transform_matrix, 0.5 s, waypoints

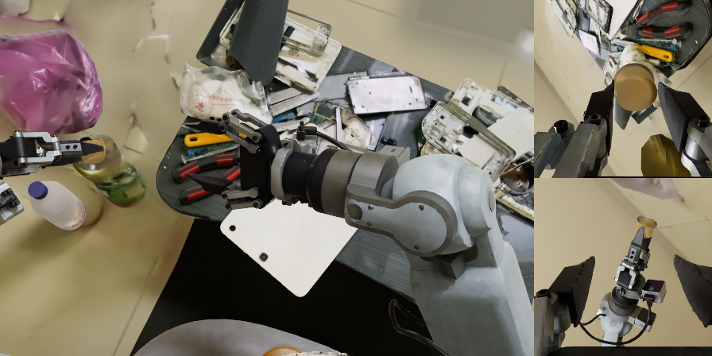R 323 198 601, 4 92 -40, -73 -24 -63, 62. L 302 348 524, 50 -59 -63, -19 64 -75, 34. Camera 125 37 1235, 29 10 -95, 31 -95 0
right matrix: 0.677 -0.735 0.044 0.323 -0.321 -0.240 0.916 0.198 -0.663 -0.634 -0.398 0.601; gripper: 0.062
left matrix: -0.843 -0.187 0.505 0.302 -0.495 0.637 -0.591 0.348 -0.211 -0.748 -0.629 0.524; gripper: 0.034

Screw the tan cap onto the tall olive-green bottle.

right matrix: 0.676 -0.736 0.049 0.322 -0.324 -0.236 0.916 0.155 -0.663 -0.635 -0.398 0.619
left matrix: -0.591 -0.752 0.292 0.321 -0.802 0.510 -0.312 0.388 0.086 -0.418 -0.904 0.444; gripper: 0.012
